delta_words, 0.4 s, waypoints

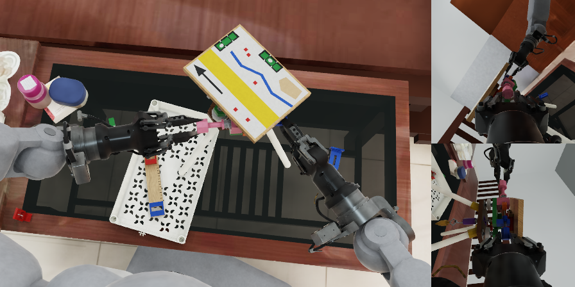R 128 886 312, -58 -1 82, 6 -100 4, 20. L -36 880 298, 98 9 19, 5 78 -62, 26. Camera 1193, 0 96 29, 100 0 0

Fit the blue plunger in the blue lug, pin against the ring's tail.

R up 1 tipaway 0 open 13 L away 1 tipaway 0 open 13
